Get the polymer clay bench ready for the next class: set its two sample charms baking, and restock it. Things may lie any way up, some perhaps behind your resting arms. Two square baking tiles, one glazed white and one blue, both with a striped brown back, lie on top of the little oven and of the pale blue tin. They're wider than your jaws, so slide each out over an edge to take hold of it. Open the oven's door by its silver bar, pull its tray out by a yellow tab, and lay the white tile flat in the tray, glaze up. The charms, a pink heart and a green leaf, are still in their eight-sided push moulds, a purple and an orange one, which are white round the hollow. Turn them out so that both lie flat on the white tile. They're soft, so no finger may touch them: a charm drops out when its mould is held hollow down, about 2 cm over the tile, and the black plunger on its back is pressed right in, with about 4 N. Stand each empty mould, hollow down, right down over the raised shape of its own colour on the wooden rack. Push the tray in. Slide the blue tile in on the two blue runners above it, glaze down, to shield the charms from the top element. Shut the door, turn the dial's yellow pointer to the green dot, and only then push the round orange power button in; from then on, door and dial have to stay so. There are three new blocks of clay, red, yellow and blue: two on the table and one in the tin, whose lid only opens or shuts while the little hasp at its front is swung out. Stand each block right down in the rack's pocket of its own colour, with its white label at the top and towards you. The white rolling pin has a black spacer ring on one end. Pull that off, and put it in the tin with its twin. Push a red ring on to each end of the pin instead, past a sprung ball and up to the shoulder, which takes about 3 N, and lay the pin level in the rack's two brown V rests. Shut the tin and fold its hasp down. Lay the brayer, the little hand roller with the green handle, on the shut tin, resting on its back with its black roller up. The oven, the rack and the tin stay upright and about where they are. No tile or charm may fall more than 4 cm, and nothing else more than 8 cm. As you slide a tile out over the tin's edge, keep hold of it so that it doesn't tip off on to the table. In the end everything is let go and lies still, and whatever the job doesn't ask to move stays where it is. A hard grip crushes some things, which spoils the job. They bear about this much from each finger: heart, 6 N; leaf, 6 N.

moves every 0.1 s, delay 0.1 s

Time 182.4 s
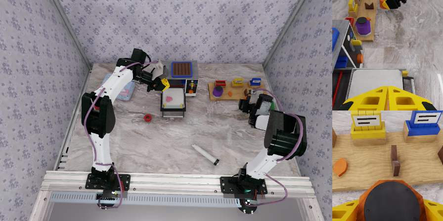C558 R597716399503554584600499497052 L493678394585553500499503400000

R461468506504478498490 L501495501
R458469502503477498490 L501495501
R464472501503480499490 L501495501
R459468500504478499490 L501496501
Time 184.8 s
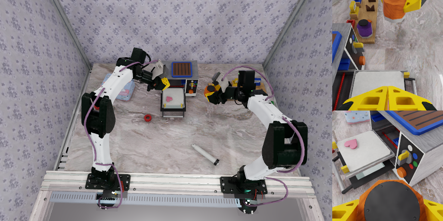C558 R536686392426551543549497587052 L493677395585552501499504400000

R459500496499479502490
R457502495499479502490
R457501497499479502490
R455505494499479503490
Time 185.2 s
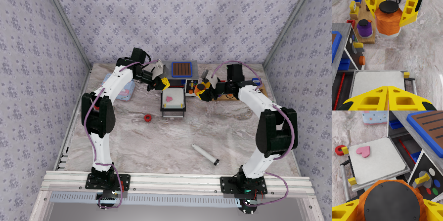C558 R524688395420552529532497595052 L493677395585552501499504400000

R455506491498479503490
R457507490498479503490
R468504489498484503490
R474503489498487503490
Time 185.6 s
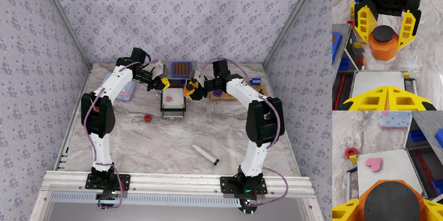C558 R511692396416553515516498599052 L493677395585552501499505400000

R477502489497489503490
R476502492497490503490
R477503490497490503490
R480503489497491503490
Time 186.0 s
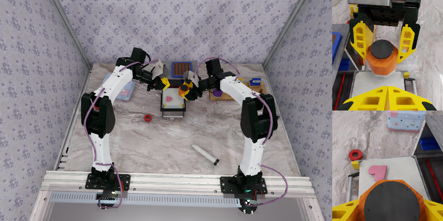C558 R506694396416553508509498600052 L493677395585552501499505400000

R483501490497492504490
R485500491497493504490
R485500491497493504490
R485499491497493503490
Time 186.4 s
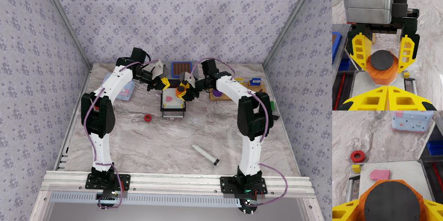C558 R503695396416553506506498600052 L493677395585552501499505400000

R485500491497493503490
R487499490497494503490
R491498490497495503490
R493498490497495503490
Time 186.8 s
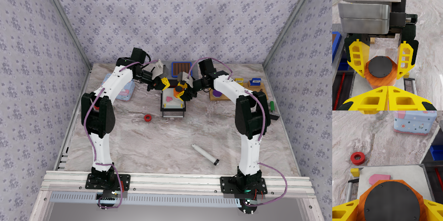C558 R501696396416554504504498600052 L493677395585552501499504400000

R493497490497495503490
R493497491497496503490
R493497491497496503490
R494498492497496503490
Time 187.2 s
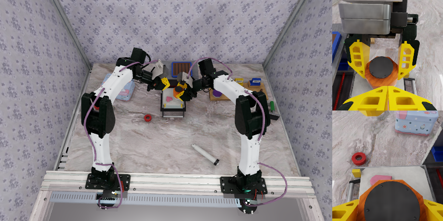C558 R500695396415553503503499600052 L493677395585552501499504400000

R496499494498497502490
R498499497
hold
hold
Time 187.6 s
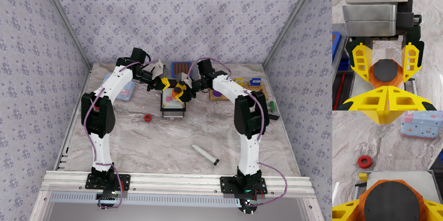C558 R499695394414551499500501600052 L493677395585552501499504400000

hold
hold
L506504504500498500500
L511507508500497501500
L515510509500496501500
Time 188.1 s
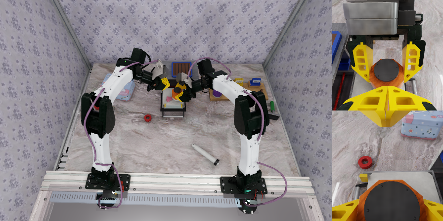C558 R499695394414551499500501600052 L494677395586551502500504400000

L519511508501497501500
L520516508
L519517509
L513515510500497502500
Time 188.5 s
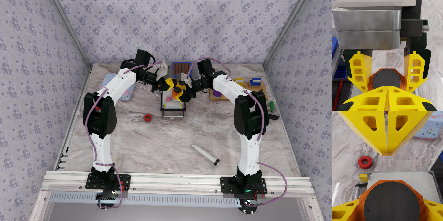C558 R499695394414551499500501600052 L500678395587550502500506400000

R501501500 L509519509500498502500
L506522508500499502500
R501501499 L505525507
R501500499499500500490 L504526506
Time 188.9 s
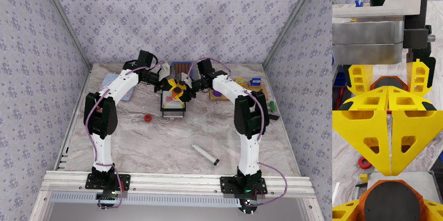C558 R499695394414551499500501600052 L501680395587549503499507400000

L504525506
R501499499 L503525506
R501498500 L503525506498499503500
R500497500 L503526504497499503500
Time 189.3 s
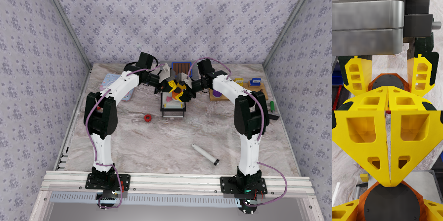C558 R499695394414551499500501600052 L501682395587549503499507400000

R500496501501500500490 L503526504497499503500
R500498501 L503524504497499503500
L503521505497499503500
L503519505497499503500
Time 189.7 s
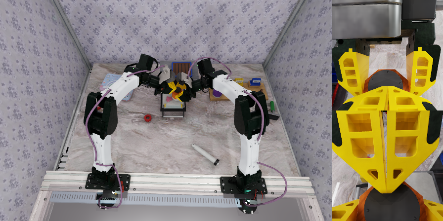C558 R499695394414551499500501600052 L501683395587549503499507400000

L503519505497499503500
L503519505497499503500
L503519505497499503500
L502519505497499503500
R500497500 L501516505498499503500
R499494500 L500512504498499503500
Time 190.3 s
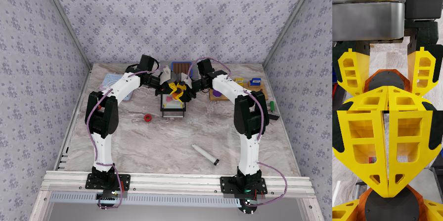C558 R500696394415553499500502600052 L502687395586550501499505400000

R499494500 L500505503
R498492500501499503490 L499502502
R498493500501499503490 L498502502
R498493500501499503490 L498502501
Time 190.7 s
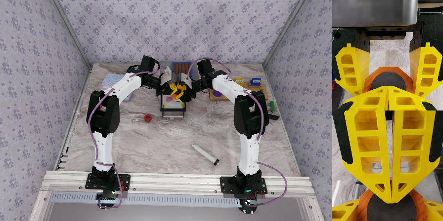C558 R500696394415553499501502600052 L503688396586551502499505400000

R499493500501499503490 L498502501
R498493500 L498502500
R499494500 L498502499
R499494500 L498503499
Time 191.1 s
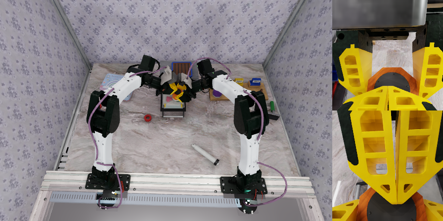C558 R499696394415552499500502600052 L503687396586551502499506400000

R499495501 L498503499
R499495501 L499503499
R499495501 L499503499
R500496501 L499503499
R500496501 L499502499
R499496501 L499502499
R499496501 L499503499
R500496500 L499503499
R499496500 L499503498
R499497500 L499503498
R500497500 L499503498
R500497500 L499503498
R499497500 L500503498
R499497500 L500503498
R500497500 L499503498
R500497500 L499502499
R500497500 L499502499
R500497500 L499496495499502500500
R500497500 L498490492499503499500
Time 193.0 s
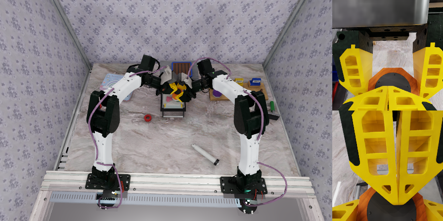C558 R499695394414552499500502600052 L503687397586551503499506400000

R500498498 L485483492499503499500
R501500495500499500490 L473478491500503499500
R502501495 L473478491499503498500
R512495495499500497490 L466473493
